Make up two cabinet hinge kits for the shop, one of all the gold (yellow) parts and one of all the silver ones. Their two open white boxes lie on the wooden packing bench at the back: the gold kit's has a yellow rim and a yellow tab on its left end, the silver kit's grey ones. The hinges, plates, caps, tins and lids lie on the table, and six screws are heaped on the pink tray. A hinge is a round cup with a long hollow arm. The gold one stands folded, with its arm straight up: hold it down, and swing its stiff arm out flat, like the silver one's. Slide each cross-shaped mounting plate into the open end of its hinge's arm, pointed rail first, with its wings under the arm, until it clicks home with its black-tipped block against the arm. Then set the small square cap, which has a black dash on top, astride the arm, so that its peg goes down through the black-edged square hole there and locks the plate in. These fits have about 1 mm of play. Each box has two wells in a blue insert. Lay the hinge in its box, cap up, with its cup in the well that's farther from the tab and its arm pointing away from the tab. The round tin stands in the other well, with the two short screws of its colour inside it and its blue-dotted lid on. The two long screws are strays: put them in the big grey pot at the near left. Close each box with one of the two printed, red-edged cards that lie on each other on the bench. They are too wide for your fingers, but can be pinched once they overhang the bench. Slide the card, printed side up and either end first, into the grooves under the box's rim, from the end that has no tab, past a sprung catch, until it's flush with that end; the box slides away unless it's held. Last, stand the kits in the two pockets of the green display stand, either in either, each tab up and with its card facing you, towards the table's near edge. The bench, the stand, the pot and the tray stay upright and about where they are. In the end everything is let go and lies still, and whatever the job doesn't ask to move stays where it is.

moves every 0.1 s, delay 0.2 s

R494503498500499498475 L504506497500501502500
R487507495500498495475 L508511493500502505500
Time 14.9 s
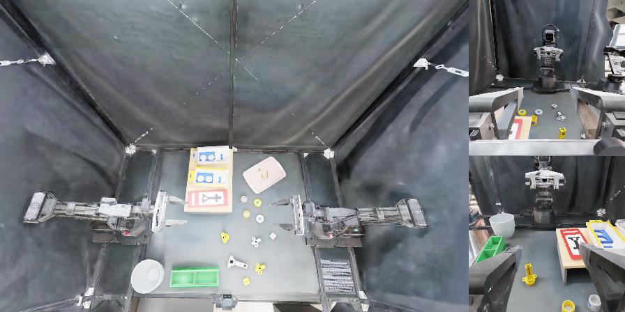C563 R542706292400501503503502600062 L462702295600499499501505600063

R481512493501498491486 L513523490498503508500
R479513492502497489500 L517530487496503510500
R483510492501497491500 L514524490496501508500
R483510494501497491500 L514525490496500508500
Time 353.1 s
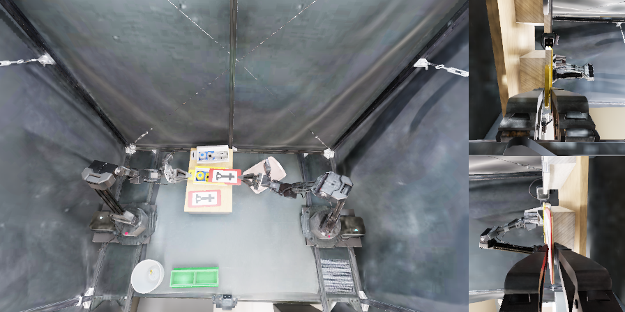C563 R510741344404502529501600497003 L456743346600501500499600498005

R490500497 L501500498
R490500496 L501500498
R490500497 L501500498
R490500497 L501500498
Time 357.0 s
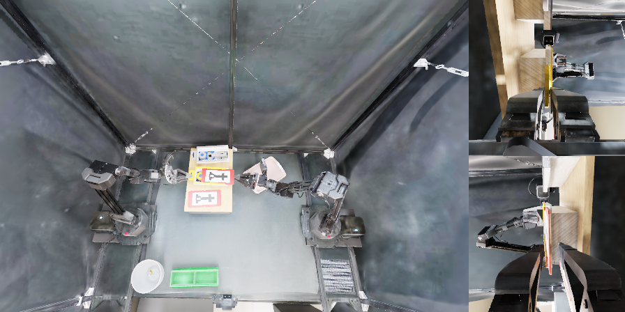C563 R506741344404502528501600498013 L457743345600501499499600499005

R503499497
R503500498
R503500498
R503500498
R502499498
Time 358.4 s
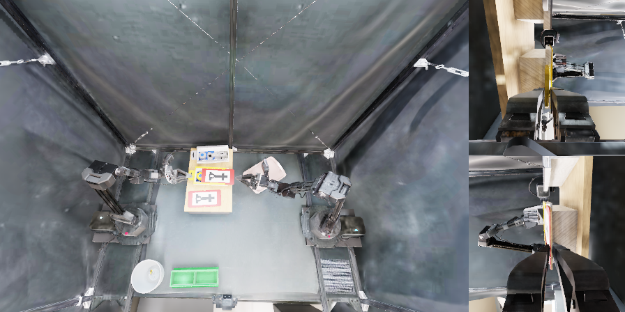C563 R508741343404502528502600498000 L457743345600501499499600499005

hold
R498500500
R496501501
R494501502
R493502502
R491502502
R490501500
R489501499
R489501498
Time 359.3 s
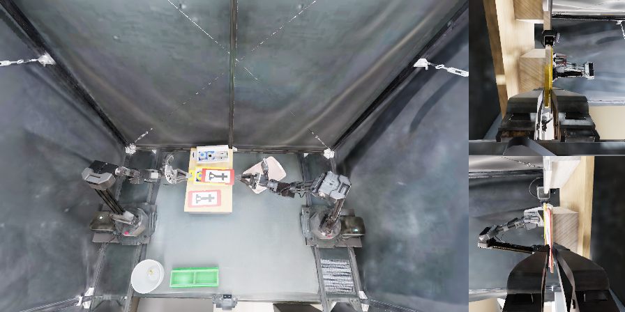C563 R507741344404502528501600498000 L456743345600501499499600499005

R488502499
R487501499
R487502497
R487501496
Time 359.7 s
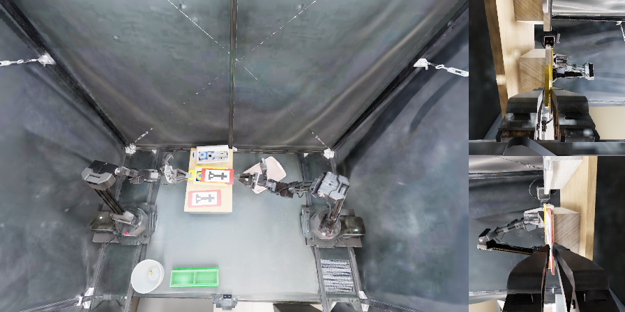C563 R506740345404502529502600497000 L456743346600501499499600499005

R486501496
R485502496
R485501495
R485501495
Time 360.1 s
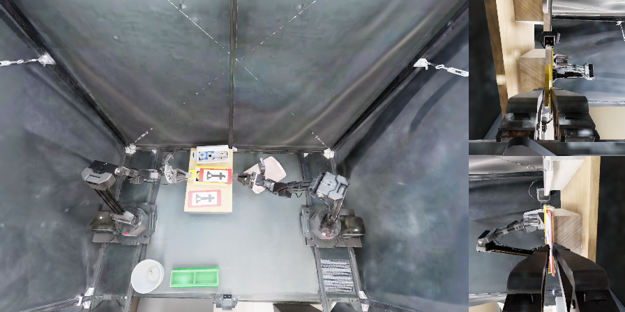C563 R503740345405502530502600497000 L456743346600501499499600499005

R485501494
R485501494
R484501493
R485501493
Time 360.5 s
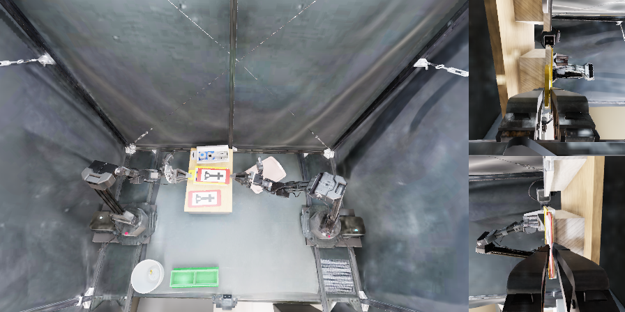C563 R501740346405502530501600497000 L456743346600501499499600499005

R488500493
R492501496
R492501496
R492501496
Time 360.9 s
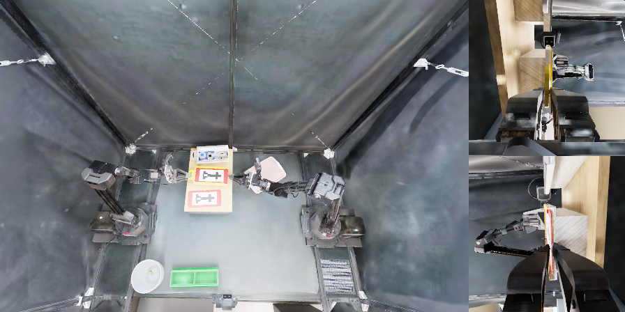C563 R499740345404502529501600497000 L456743346600501500499600499005

R492501496
R492501496
R492502495
R492502495
R492502496
R501502496
R509502496
R517498491 L502493496502501500496
R523494489 L503487493504503499496
R519492478500497499500 L504481486504508499496
R513492468499494498500 L505478481502512500496
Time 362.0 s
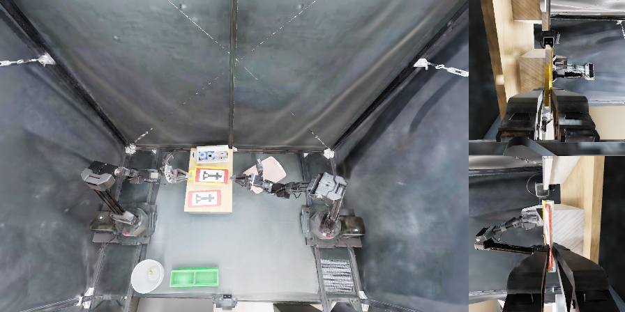C563 R502740342404503528502600497000 L457742345600501498499600500005

R506494472499494498500 L504482485502510500496
R501496466499492497540 L504483484502511500496
R501497462499491496540 L504482483502512501496
R500498459499490496540 L505482481502514502496
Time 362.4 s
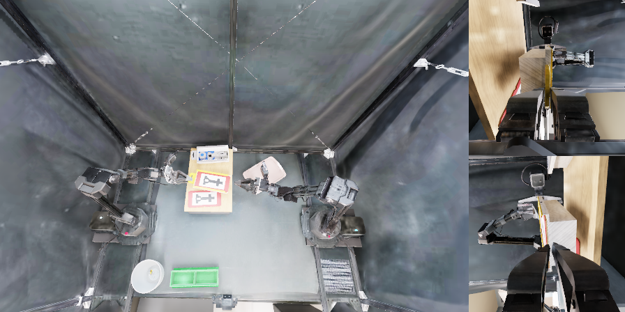C563 R507737334403504523503600496005 L458736338599502486498600502005

R499498456499489497531 L505483481503514502496
R499499456499489497518 L505483481503514503496
R499500458500489497507 L505484482504513503496
R498500457500489496500 L505485483504513503496
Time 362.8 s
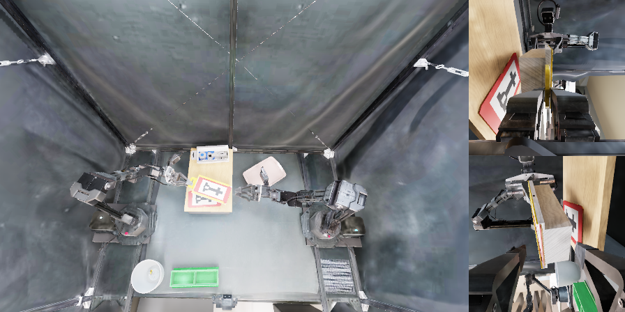C563 R508735321401507512507600496057 L460731330595506469495600503005

R498500457500489496500 L505485482504514504496
R497501458500489497500 L505486484504513504496
R497501457500488497500 L505486483505513504496
R497501457500488497500 L504486483505513504496
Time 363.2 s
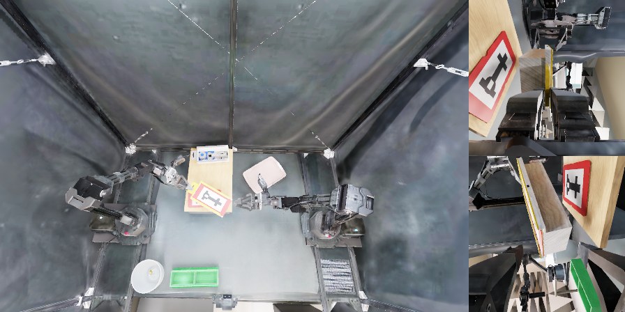C563 R507734307401510499510599497060 L461727322587513453489599508005

R498501459500489497500 L505486484505512504496
R497501457501488497500 L505486485506511504496
R496501456501488497500 L505487484506512504496
R495499458501489497500 L505487485506511504496
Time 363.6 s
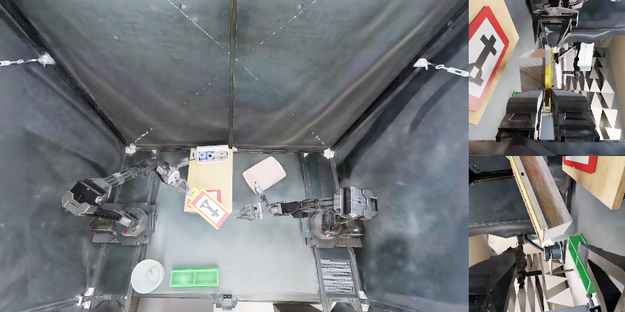C563 R507734293402513486514599498060 L462724314577521440484598515005

R494497458501489498500 L505487484506511504496
R493496457501488499500 L505487484507511504496
R492496459502489499500 L506488485507511504496
R492497458502489499500 L506488484507511504496
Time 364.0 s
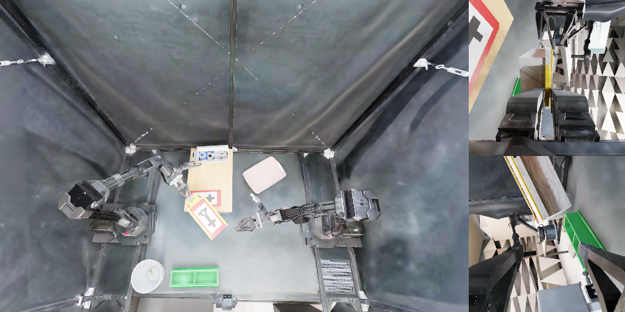C563 R507734278405517473517598501060 L463721307565531430480595524005

R492499457502489498500 L506487484507511504496
R493500459501489498500 L506487484507510504496
R494501473501493499500 L506486480509512505496
R495501487501497499500 L507485476511513506496
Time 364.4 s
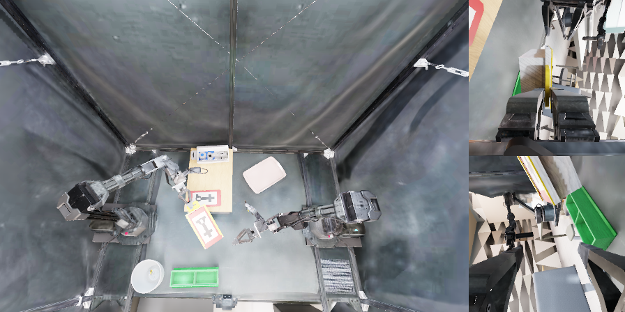C563 R506732264410519462518598505060 L463719299550541424477591534005

R495501495 L507485471513515506496
R495501497 L507484470513515506496
R496500496 L506484469514514505496
R495500496 L506485467515514505496
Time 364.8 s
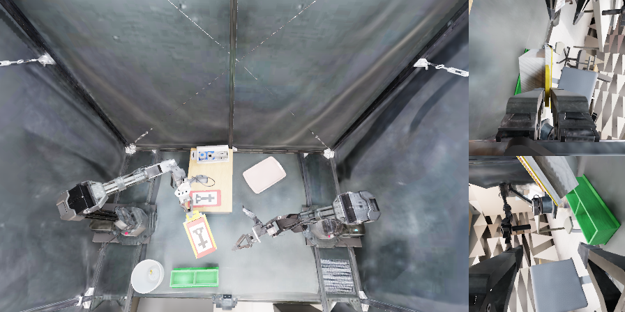C563 R506733260411520458519598507060 L464716289531556423475583550005

R497501497 L507486466515513504496
R498501499 L507487464516513504496
L507491477510508502496
L506492477510506501496
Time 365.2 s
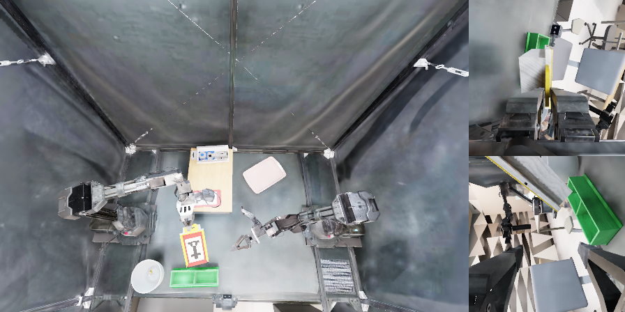C563 R505733260412520458519598507060 L463712276511571431480570569005

L507493474513506502496
L507493475511506501496
L504493469511506500496
L504494469513504499496
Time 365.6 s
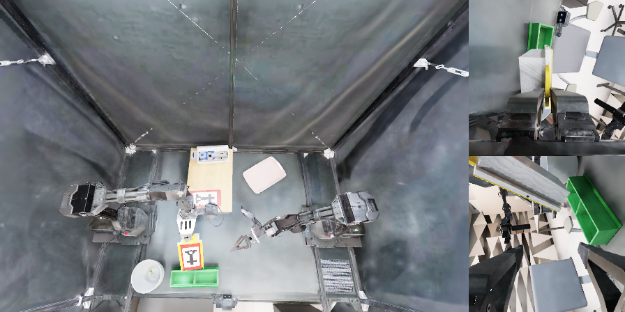C563 R505733259412520458519598507060 L463711267500581442485558580005

L504495470512504499496
L502496467512505498496
L501498466514503498496
L501498467514503497496
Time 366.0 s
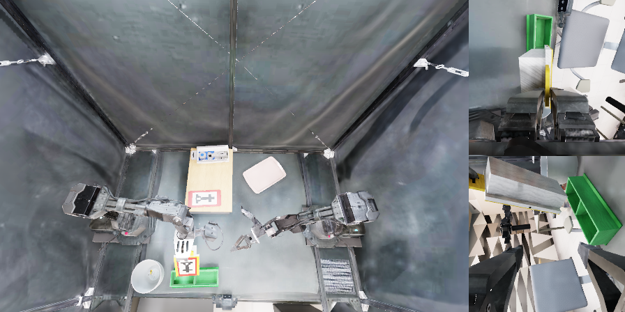C563 R505733259412520458519598507060 L461710256494589455491544589005

L497500465513503496496
L496502466513501495496
L496503469513501495496
L500501478508500496496
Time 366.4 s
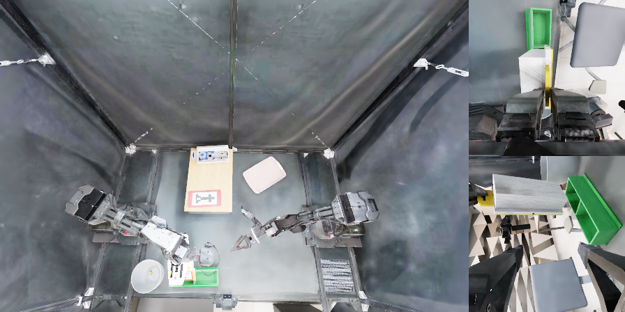C563 R505733259412520458519598507060 L458711244493596472496527596005

L500501484507499495496
L502502488506498495496
L501503487506499495496
L501501487505499496496
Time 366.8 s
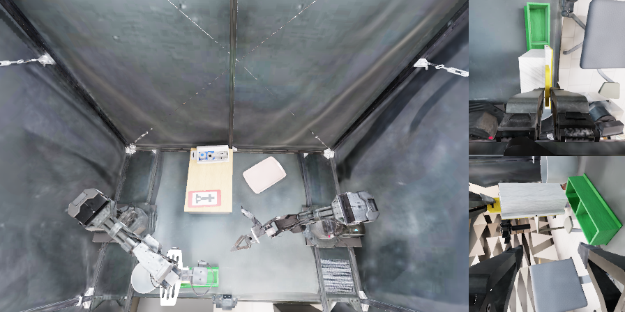C563 R505733259412520458519598507060 L454712237495599485498515599005

L503500489504499496496
L504500492503498496496
L506499495501498497496
L505499495501498497496
